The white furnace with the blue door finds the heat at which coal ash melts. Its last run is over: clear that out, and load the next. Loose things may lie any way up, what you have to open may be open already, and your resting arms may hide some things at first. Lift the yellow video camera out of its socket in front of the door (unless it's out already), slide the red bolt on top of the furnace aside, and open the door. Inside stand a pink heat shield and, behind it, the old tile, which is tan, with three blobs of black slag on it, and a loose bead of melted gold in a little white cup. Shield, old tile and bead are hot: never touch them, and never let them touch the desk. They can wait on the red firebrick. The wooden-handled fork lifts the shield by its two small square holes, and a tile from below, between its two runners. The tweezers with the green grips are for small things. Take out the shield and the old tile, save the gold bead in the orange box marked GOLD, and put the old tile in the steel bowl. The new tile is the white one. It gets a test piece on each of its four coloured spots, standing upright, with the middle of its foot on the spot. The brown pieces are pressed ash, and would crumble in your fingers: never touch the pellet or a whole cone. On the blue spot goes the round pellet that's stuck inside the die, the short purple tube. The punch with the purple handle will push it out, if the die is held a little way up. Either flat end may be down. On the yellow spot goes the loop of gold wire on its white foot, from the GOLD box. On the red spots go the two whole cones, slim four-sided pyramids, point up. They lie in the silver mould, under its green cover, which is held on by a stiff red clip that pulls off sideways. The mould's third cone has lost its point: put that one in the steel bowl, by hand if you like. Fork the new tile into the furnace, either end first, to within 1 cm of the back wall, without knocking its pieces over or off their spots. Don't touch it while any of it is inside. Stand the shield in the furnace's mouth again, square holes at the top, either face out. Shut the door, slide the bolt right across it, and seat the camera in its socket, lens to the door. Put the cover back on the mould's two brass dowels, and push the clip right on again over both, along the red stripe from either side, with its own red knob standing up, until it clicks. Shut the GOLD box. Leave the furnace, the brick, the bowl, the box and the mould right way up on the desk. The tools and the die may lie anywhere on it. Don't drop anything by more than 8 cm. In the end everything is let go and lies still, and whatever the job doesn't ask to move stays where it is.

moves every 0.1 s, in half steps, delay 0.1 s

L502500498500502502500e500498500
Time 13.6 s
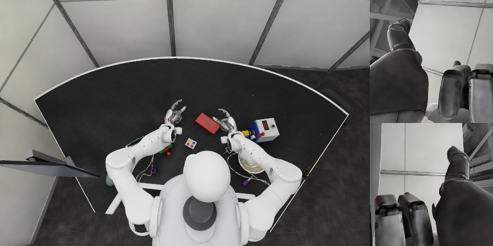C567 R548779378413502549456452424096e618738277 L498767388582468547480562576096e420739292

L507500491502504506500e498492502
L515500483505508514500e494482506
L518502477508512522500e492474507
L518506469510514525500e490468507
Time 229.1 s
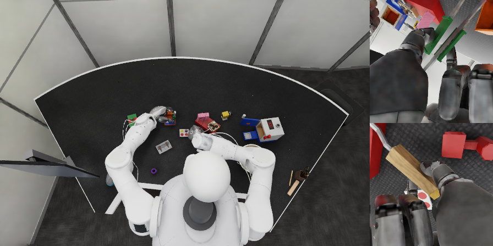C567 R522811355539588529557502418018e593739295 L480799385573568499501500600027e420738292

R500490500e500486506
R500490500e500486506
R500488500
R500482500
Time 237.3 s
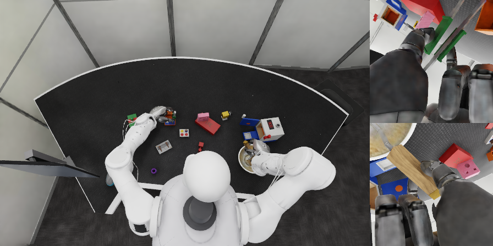C567 R595787330478595522432501427018e604669276 L480799385573568499501500600028e420738292

R487480513
R487480513
R485478513
R490486507
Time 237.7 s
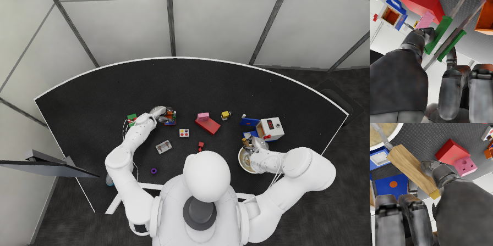C567 R592783333478595522432501427018e602667275 L480799385573568499501500600028e420738292

R490488507
R487482511
R487478513
R487480513
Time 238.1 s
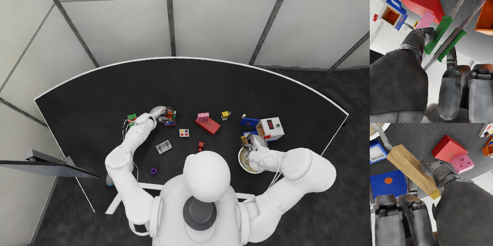C567 R590780335478595522432501427018e600664274 L480799385573568499501500600028e420738292

R487480513
R491486509
R494484504
R496478502
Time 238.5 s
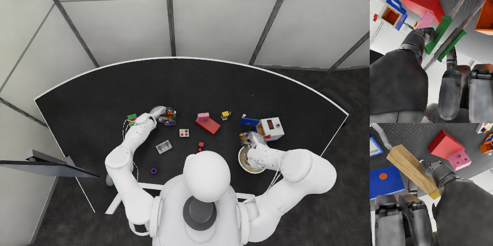C567 R587776337478595522432501427018e598662272 L480799385573568499501500600028e420738292

R496474502
R496472504
R496480504
R498492500
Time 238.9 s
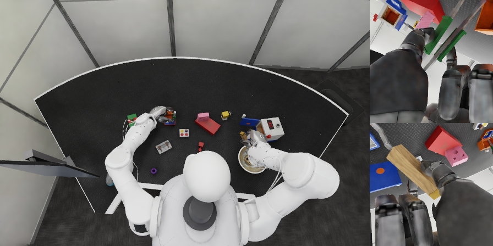C567 R587770338478595522432501427018e597658268 L480799385573568499501500600028e420738292

hold
hold
hold
L508502495499504508500e500494502
L527508488496512528500e503478512
